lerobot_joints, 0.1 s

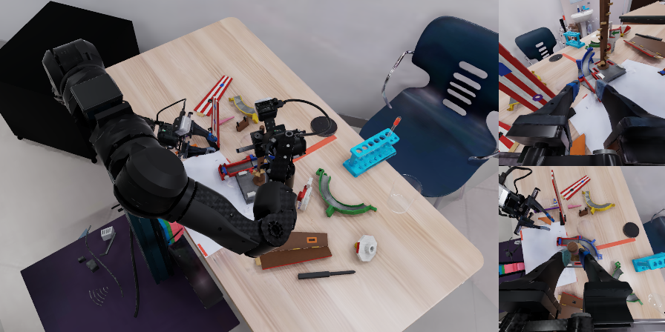R joints 51 39 -64 86 57 35 -42, 328 -19 212, 18 68 -72, 97 -25 0, 13. L joints 0 -40 51 65 -20 0 -42, 262 109 95, 75 -63 -20, -66 -72 -20, 26. Camera -98 -572 1094, 33 47 -82, 83 -56 1
{"right_j1.pos": 51.5, "right_j2.pos": 38.7, "right_j3.pos": -64.1, "right_j4.pos": 86.4, "right_j5.pos": 56.8, "right_j6.pos": 34.6, "right_j7.pos": -42.2, "right_grip.pos": 13, "left_j1.pos": 0.5, "left_j2.pos": -40.1, "left_j3.pos": 51.2, "left_j4.pos": 65.4, "left_j5.pos": -19.5, "left_j6.pos": 0.1, "left_j7.pos": -41.7, "left_grip.pos": 27}

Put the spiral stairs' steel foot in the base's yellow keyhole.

{"right_j1.pos": 51.5, "right_j2.pos": 38.7, "right_j3.pos": -63.8, "right_j4.pos": 86.1, "right_j5.pos": 57.2, "right_j6.pos": 34.8, "right_j7.pos": -42.4, "right_grip.pos": 0, "left_j1.pos": 0.5, "left_j2.pos": -40.1, "left_j3.pos": 51.2, "left_j4.pos": 65.4, "left_j5.pos": -19.5, "left_j6.pos": 0.1, "left_j7.pos": -41.7, "left_grip.pos": 29}
